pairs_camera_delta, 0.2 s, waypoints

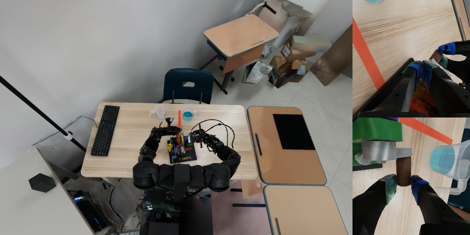R 125 115 1307, -45 -13 88, -11 -98 -19, 17. L 36 87 1294, 80 -3 60, 60 0 -80, 0. Camera 1268, 2 -50 -87

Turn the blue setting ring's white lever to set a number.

R: position x=+0 y=+0 z=+0 rotation rx=+0.1 ry=+0.0 rz=+0.1 grip=-17 | L: position x=+0 y=-1 z=-4 rotation rx=-0.3 ry=-0.2 rz=+0.1
